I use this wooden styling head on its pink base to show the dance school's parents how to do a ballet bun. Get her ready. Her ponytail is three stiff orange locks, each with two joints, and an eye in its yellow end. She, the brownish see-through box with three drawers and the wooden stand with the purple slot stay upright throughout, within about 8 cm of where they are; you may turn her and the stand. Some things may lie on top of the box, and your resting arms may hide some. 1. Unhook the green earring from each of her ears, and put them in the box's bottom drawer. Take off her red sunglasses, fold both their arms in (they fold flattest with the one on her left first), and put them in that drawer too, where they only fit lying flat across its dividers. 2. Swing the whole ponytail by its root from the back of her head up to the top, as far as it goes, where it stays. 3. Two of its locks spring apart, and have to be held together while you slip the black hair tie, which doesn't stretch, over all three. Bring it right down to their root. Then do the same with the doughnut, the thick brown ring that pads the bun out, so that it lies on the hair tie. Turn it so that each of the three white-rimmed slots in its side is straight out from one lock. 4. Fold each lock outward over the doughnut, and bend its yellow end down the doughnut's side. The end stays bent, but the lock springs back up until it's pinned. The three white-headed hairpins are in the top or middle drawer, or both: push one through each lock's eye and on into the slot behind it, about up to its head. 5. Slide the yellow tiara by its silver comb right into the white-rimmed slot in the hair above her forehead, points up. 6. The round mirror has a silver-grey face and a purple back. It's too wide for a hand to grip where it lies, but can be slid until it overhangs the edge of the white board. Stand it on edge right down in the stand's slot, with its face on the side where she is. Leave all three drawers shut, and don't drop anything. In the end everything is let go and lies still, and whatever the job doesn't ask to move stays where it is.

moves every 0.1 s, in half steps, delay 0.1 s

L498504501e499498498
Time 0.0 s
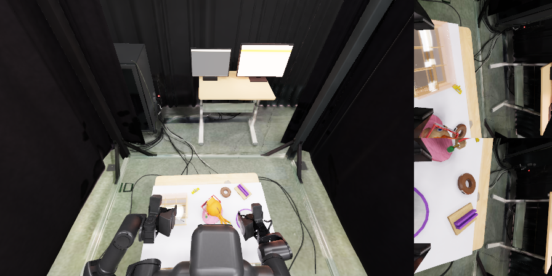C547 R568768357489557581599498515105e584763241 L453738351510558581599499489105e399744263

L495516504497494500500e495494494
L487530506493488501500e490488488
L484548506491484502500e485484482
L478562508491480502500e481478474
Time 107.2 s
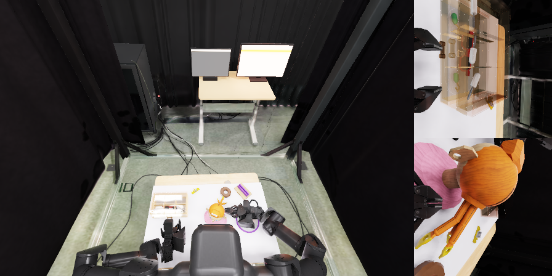C547 R537794363407531520521500598000e625736289 L460788344499556583600500502054e387721274

L584390448490530503500e493460526
L564410446494526505500e495468519
L537442461497518503500e496480511
L516474484500508500500e498490504
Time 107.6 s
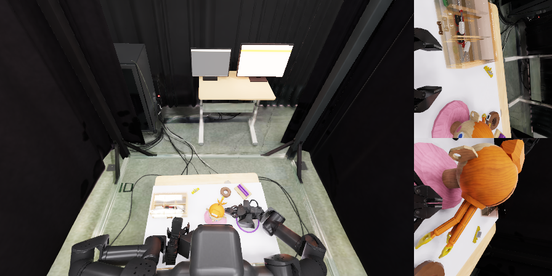C547 R537794363407531520521500598000e625736289 L475769335511563577599502484054e386714279

L502494496
hold
hold
hold
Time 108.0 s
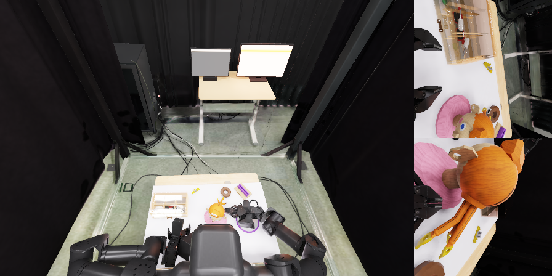C547 R537794363407531520521500598000e625736289 L476767333513563577598502482054e386713280

hold
L507500505e503502510
L524502513497504500500e511508532
L546504524492508496500e525512557
L564498535492510496500e537510581
L582490541492512496500e552506600
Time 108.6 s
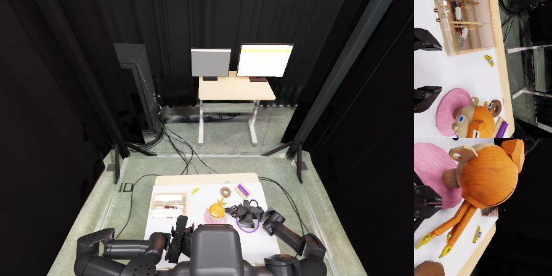C547 R537794363407531520521500598000e625736289 L483768335517566573598500478054e389715288

L594482541492516499500e567496611
L598474535491516502500e577482610
L597468528491516505500e582470604
L589466519492516506500e583462589
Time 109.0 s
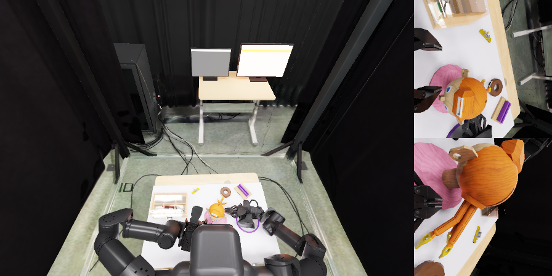C547 R537794363407531520521500598000e625736289 L502766341524572565595498467054e403714309

L576466512495514507500e575460570
L558472506495510507500e561464551
L535482504498504504500e539476530
L514490504e515490511
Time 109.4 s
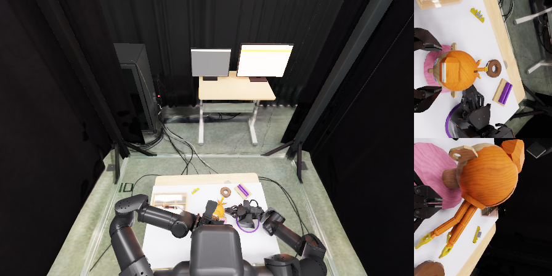C547 R537794363407531520521500598000e625736289 L516760342526577559591500459054e416707322

hold
hold
hold
hold
L500500500500500500521
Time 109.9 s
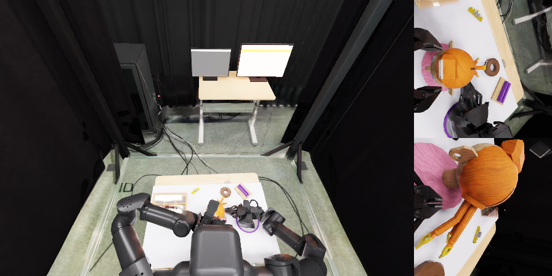C547 R537794363407531520521500598000e625736289 L517759342526576559591500459054e418706324

L500500500500500500521
L500500500500500500515
L500500500500500500505
hold
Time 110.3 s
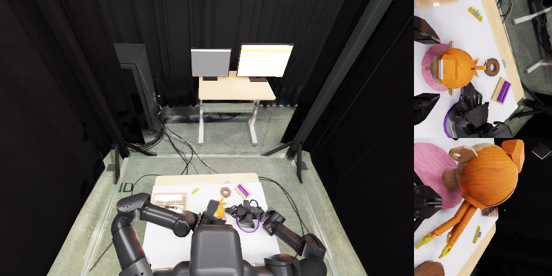C547 R537794363407531520521500598000e625736289 L517759342526576559591500459074e418706324

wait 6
L502508506
L503514510
L505516512
L505514509e509484508
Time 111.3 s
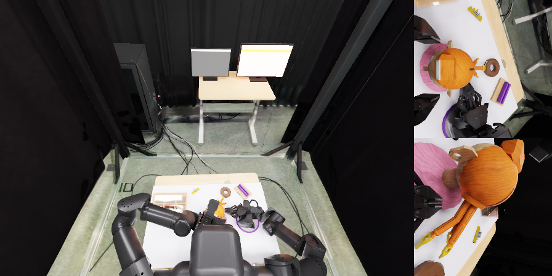C547 R537794363407531520521500598000e625736289 L518761344526576559591500459075e419706324

L505514509e509480508
L502512509
L502510506
L504508507
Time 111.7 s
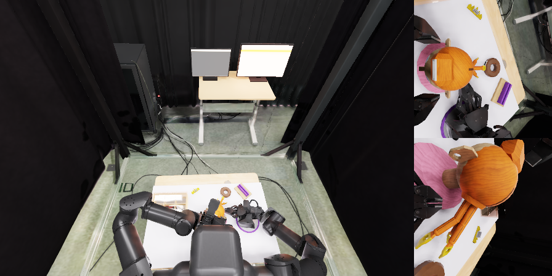C547 R537794363407531520521500598000e625736289 L518763345526577559591500459075e420704325

L504508505e507486505
L502508506e508482506
L502508506
L501508504
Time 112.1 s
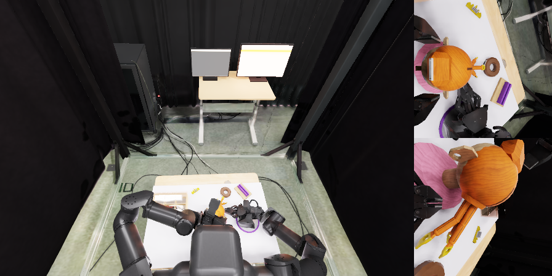C547 R537794363407531520521500598000e625736289 L519765347526576559591500459075e421703326

L503506503
L503506503
L503506503e507484505
L503506503e508480506
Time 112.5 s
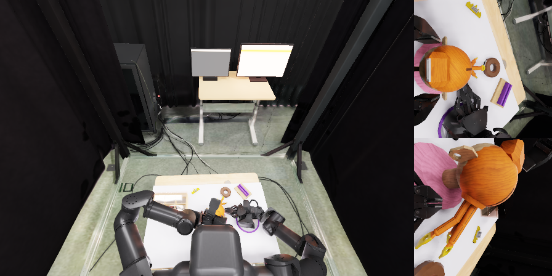C547 R537794363407531520521500598000e625736289 L520766347526576559591500459075e422703326

L501504504
L500504503
L501504504
L501506504
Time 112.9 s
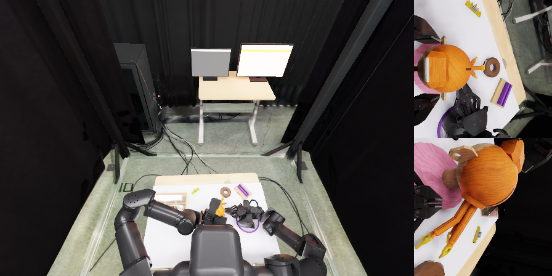C547 R537794363407531520521500598000e625736289 L520767348526576559591500459075e423700327

L503506503
L501506502e507488505
L503506503e508484506
L500504503
